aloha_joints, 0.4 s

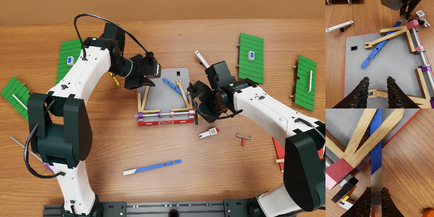R joints 19 102 62 -37 -8 -28, 328 -118 60, 16 19 -97, 74 -68 -1, 11. L joints -10 123 97 -55 44 84, 415 62 128, 0 -70 -71, -99 10 -10, 23. Camera 67 33 789, 35 0 -94, -2 -100 0
[-0.171, 2.153, 1.701, -0.961, 0.760, 1.467, 0.24, 0.337, 1.776, 1.077, -0.645, -0.135, -0.485, 0.12]

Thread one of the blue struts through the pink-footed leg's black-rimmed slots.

[-0.171, 2.153, 1.701, -0.961, 0.760, 1.467, 0.24, 0.370, 1.831, 1.148, -0.656, -0.126, -0.444, 0.00]
